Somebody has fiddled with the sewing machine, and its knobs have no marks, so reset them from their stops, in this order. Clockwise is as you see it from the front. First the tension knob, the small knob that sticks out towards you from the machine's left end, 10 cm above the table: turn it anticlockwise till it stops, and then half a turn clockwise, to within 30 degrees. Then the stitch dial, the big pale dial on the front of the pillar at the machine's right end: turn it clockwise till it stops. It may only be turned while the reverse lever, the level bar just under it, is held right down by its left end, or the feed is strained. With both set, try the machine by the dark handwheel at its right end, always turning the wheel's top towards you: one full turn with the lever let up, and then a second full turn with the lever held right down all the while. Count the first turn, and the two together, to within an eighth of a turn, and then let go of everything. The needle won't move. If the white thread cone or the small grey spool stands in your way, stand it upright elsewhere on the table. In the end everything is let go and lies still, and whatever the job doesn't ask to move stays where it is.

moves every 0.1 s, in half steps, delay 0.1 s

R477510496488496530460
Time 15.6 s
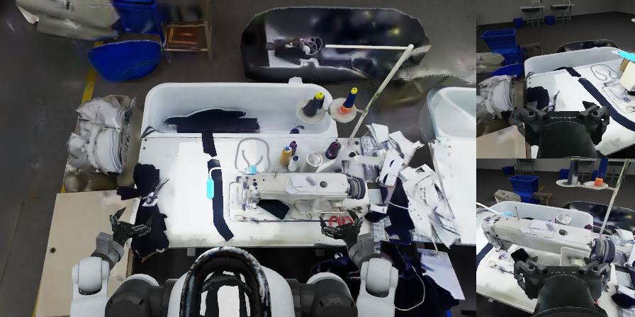C567 R579797328478559578596500527103e573753183 L407794329520558579596502474102e406745181

R453522490476492559460
R450530494470490572460e633466542
R441536493466488582475e671428553
R437554482459486583487e651442572
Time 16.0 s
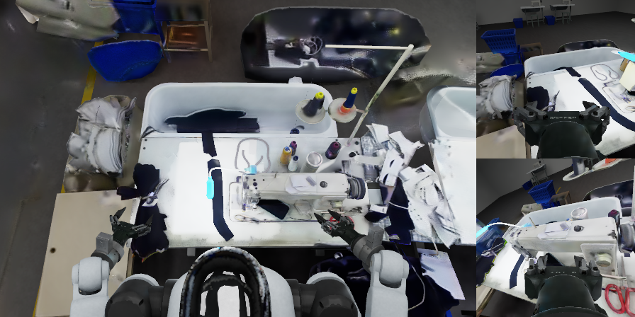C567 R567798327447552567583547530057e586753189 L407794329520558579596502474102e406745181

R445560485463490575495
R437552493469492570500
R438550501474494564500e551524585
R435550504478496558500e531536580
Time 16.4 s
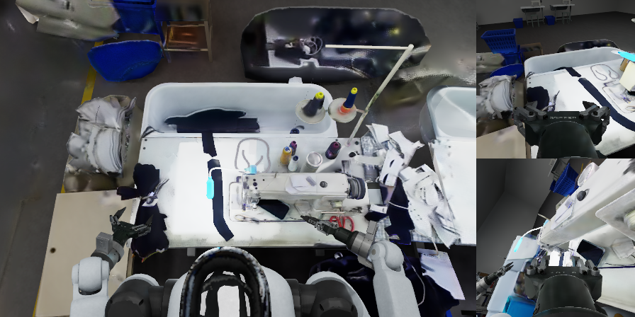C567 R553806325419526552541589519049e606750204 L407794329520558579596502474102e406745181

R433554505477496552500
R428550513481500546500
R426548520486504542500e466570556
R421550524490508534500e457568549
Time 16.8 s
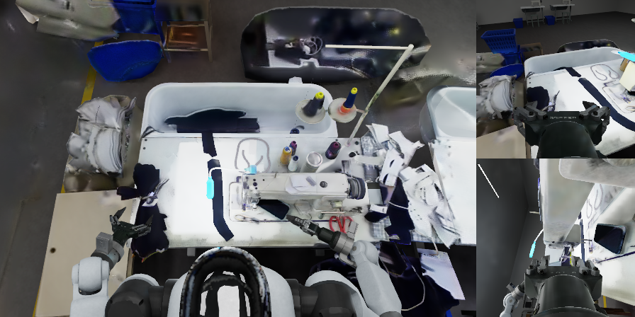C567 R539815327413501549505600507049e606761218 L407794329520558579596502474102e406745181

R419556530491510525500
R426548531495510519500
R435542532498512512500e459544531
R452532525498510507500e479524530
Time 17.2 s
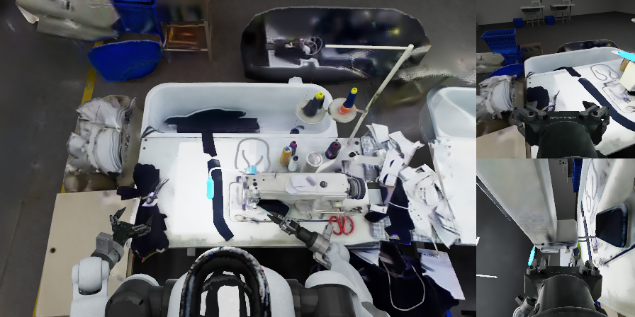C567 R524825334417489555488599502049e596773225 L407794329520558579596502474102e406745181

R458528514498506505500
R478516509
R493506503e501502508
Re509496507
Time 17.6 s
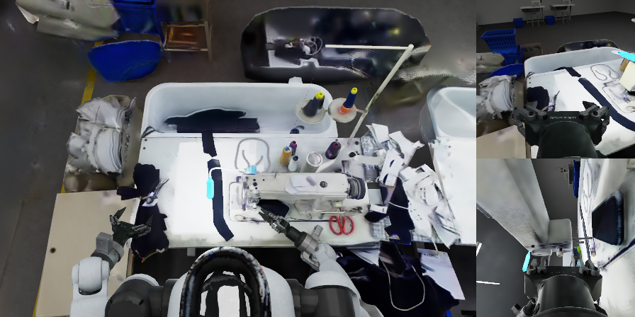C567 R517828337420486559484599502049e592777228 L407794329520558579596502474102e406745181

R499504498
hold
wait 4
R484498508
R468494517
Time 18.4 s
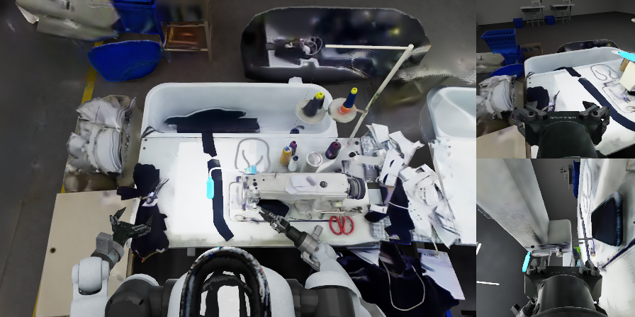C567 R517829337420487559485599502049e593777230 L407794329520558579596502474102e406745181

R463488521503500501494
R469488521503500501494e511500528
R478492515500500500488e522494530
R483496505500496500488
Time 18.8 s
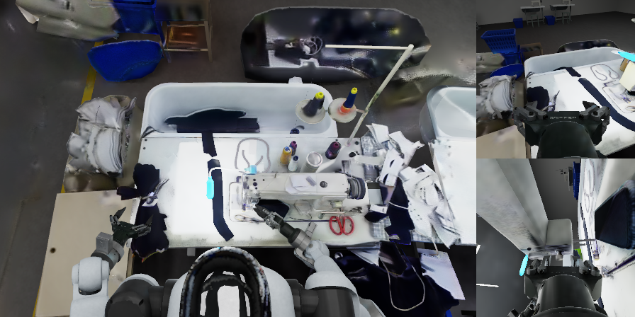C567 R511828341421487560485599502043e592778232 L407794329520558579596502474102e406745181

R492496501502498499488
R499496503502500499488
R500498500500500500488e520490514
R500498500499500498488e524488517
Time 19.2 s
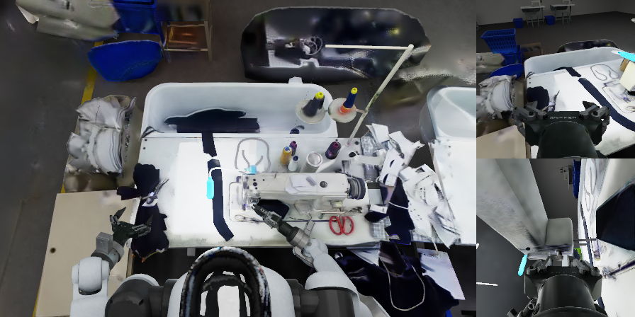C567 R510828341421487559485599502027e594778234 L407794329520558579596502474102e406745181

R497496497501496497488
R497498499501498497488
R499496498500500494489
R500494500499500487494
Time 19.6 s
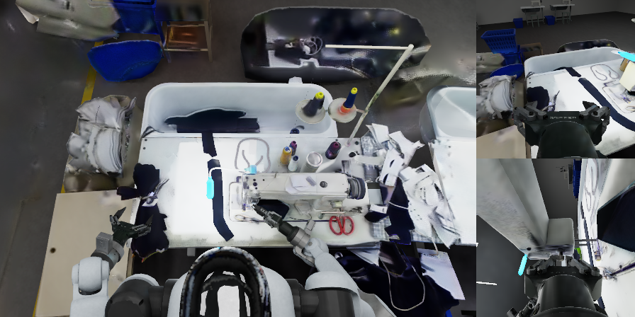C567 R510828341420488559487599503021e597776236 L407794329520558579596502474102e406745181

R498492501501500480494e542468498
R497490499501500474494e548462496
R495490498500500468504
R496488500499500466500
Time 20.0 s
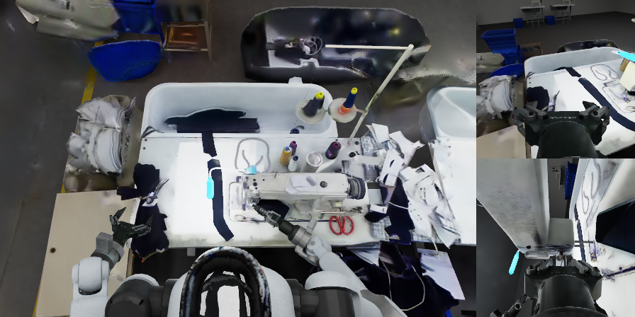C567 R510828341419503559505600502021e603771234 L407794329520558579596502474102e406745181

R496488500501500465500
R493488498501500465500
R491490499501500465500
R491490499501498465500
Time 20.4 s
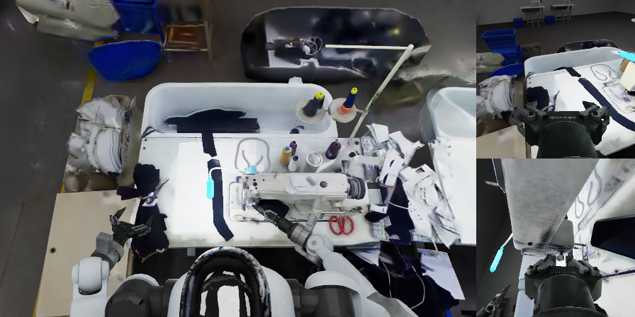C567 R510828341423525559532595502021e610764232 L407794329520558579596502474102e406745181

R490490497501498463500
R488490498501500463500e506494498
R500500500500500500500
R500500500500500500500
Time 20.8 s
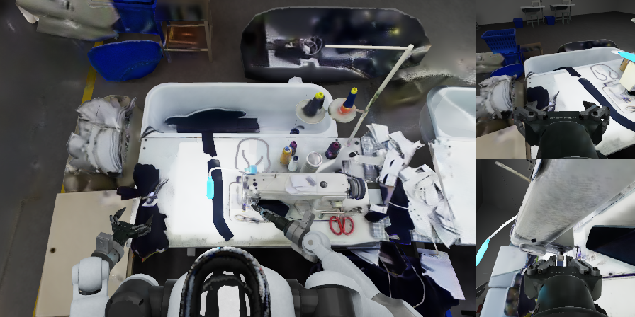C567 R509829341428538559549587503021e612762231 L407794329520558579596502474102e406745181

R513504501497502488500
R520496501497502488500
R518494502
R518496502500502500532e510488498
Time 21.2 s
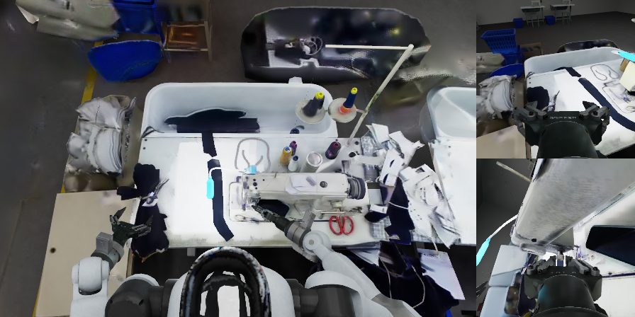C567 R510829341429540558551586503020e612762230 L407794329520558579596502474102e406745181

R519496503498504501532e513486501
R512498502500502500524
R499496498499500503507
hold
